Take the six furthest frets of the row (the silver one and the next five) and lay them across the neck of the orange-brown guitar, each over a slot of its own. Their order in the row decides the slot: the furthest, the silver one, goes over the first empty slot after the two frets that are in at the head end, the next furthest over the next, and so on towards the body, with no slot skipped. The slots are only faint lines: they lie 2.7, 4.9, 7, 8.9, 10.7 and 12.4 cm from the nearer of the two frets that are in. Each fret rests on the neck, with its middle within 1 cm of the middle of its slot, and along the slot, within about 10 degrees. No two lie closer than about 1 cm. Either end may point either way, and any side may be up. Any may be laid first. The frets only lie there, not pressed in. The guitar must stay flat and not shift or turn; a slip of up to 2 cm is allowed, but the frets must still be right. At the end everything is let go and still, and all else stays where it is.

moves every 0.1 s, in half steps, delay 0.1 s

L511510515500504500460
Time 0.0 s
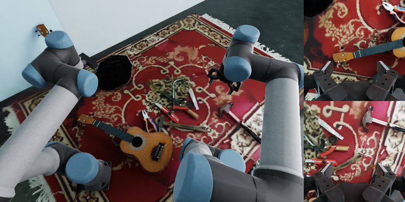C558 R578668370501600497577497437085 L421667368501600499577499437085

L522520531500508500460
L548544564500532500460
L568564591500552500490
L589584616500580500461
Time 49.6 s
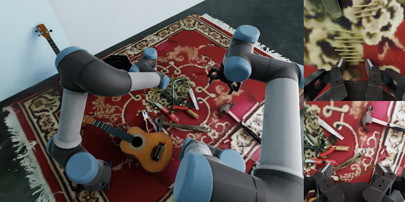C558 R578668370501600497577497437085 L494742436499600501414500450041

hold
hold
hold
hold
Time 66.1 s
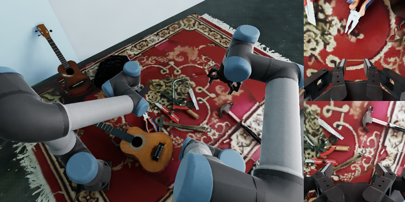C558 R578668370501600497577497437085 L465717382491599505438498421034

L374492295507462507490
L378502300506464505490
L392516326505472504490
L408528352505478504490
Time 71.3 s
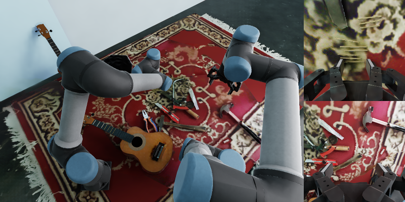C558 R578668370501600497577497437085 L498742433498600501414499449044

L501498504
L500498503
hold
hold
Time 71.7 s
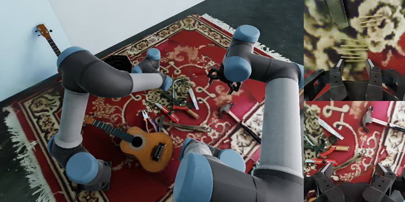C558 R578668370501600497577497437085 L498742434499600501414499449044

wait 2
L500502500
L500504500
L500506500
L500508500
L499510498
L499510498
L499508498
L499506498
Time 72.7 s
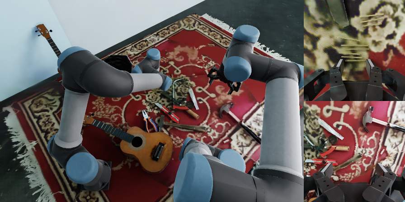C558 R578668370501600497577497437085 L498742434499600501414500449044

L498506497
L498506497
L498504497
L498504497
L498504497
L498502497
L498502497
L498502497
hold
L498500497
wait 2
L498500497500502500491
L498500497500502500491
L498500497500502500491
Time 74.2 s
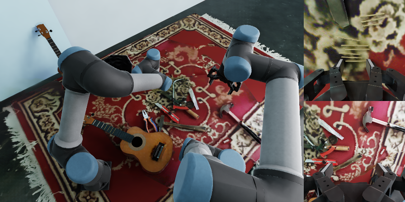C558 R578668370501600497577497437085 L498743434499600502414500449044

hold
L500500500
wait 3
L500498500
L500496500
L500492500
L500490500
L500488500
L500484500
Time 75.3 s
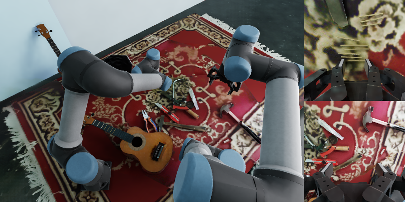C558 R578668370501600497577497437085 L498742434499600501414500450038

L501484502
L502484503
L502486503
L502488503
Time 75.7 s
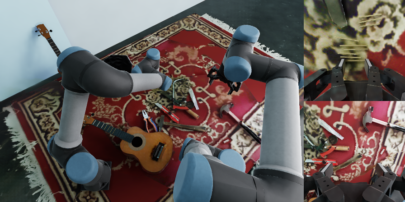C558 R578668370501600497577497437085 L498742434499600501414499450038

L502488503
L502488503
L502490503
L502492503
L501496502
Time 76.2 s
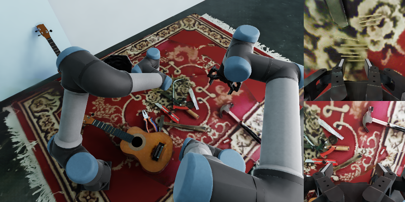C558 R578668370501600497577497437085 L498741434499600501414500450038

hold
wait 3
L500498500
L500494500
L496474491500498500462
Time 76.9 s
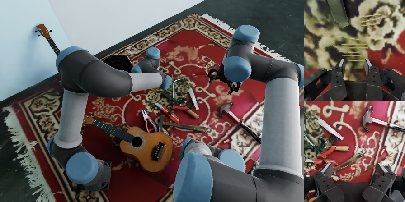C558 R578668370501600497577497437085 L498740434499600502414500450038

L491456484500496500462
L471432447501490502462
L450416410502484503490
L429412367504476505490
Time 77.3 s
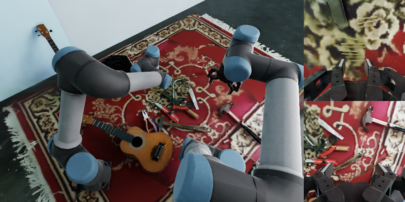C558 R578668370501600497577497437085 L497735432499600502415500448038

L411416335504470505490
L397428313505464506490
L389438299505462506490
L385450292506458508490
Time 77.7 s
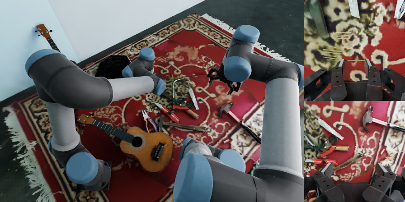C558 R578668370501600497577497437085 L487724415497600503421500439038

L382460289506456508490
L380470286506456508490
L380476286506454508490
L379486284506456508490
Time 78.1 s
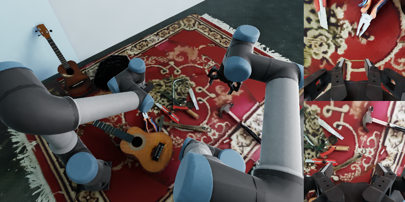C558 R578668370501600497577497437085 L474718390493600505433499425038

L379494284506458508490
L381506290506462508490
L382516294505464506490
L397528323504472505490
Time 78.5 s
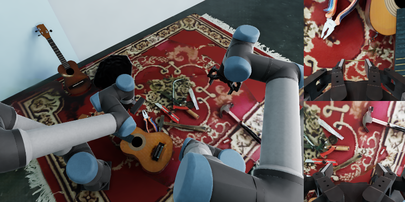C558 R578668370501600497577497437085 L460715364490599506448500415038

L410538348504478505490
L433544390502486503490
L452546423500492503490
L471540452
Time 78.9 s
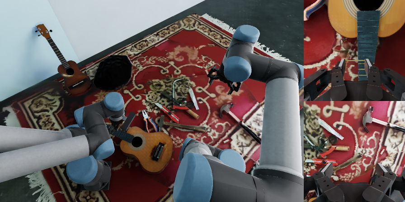C558 R578668370501600497577497437085 L450718345488599507456501410038

L482534471
L488524484
L493516490
L495512494
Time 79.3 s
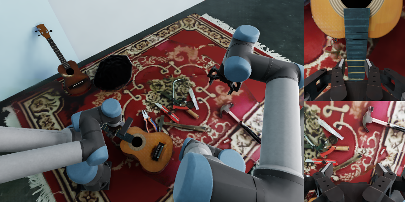C558 R578668370501600497577497437085 L447722341487599506458500409038

L496508495
L498506497
L498504497
L499504498
hold
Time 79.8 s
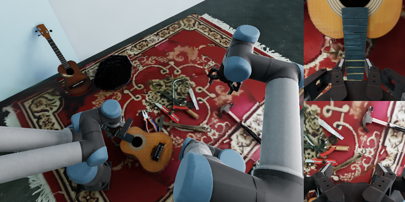C558 R578668370501600497577497437085 L447723340487599506458500409038

hold
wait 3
L500500500500500500516
L500498500500500500516
L500480500500500500516
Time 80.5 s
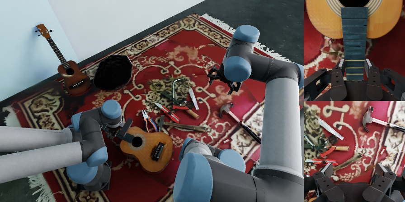C558 R578668370501600497577497437085 L447723340487599506458500409038

L500462500500500500516
L500426500500500500540
L501394502502500499533
L501384502502500499531
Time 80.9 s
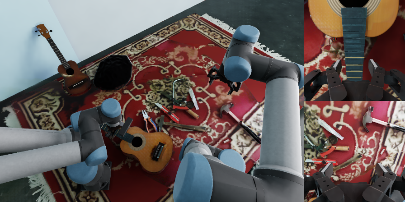C558 R578668370501600497577497437085 L446720340486599506458499409054

L501382502502500499531
L500404500502500499520
L500426500500500500506
L500450500
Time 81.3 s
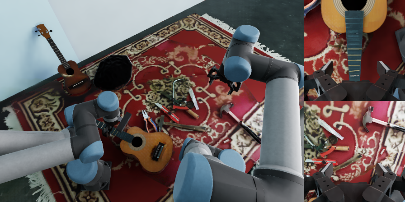C558 R578668370501600497577497437085 L446707340486599506458500409085

L500468500
L501482502
L501488502
L501492502
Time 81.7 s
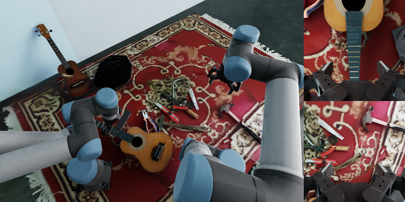C558 R578668370501600497577497437085 L446703340486599506458499409085

L501494502
L500496500
hold
hold
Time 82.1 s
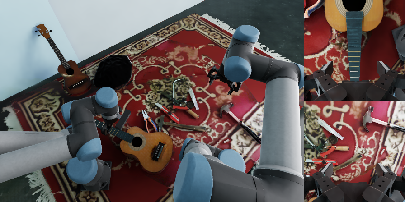C558 R578668370501600497577497437085 L447702340486599506458499409085

hold
hold
hold
hold
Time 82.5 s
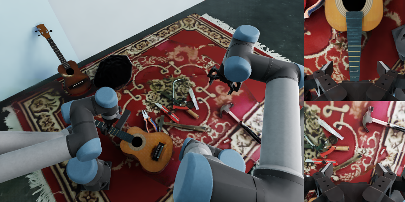C558 R578668370501600497577497437085 L446702340486599506458500409085

hold
hold
hold
hold
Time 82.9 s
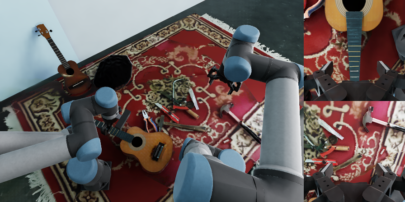C558 R578668370501600497577497437085 L446702340486599506458500409085

hold
hold
hold
hold
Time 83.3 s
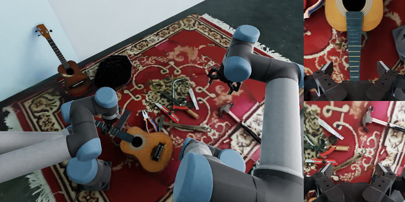C558 R578668370501600497577497437085 L446702340486599506458500409085

done
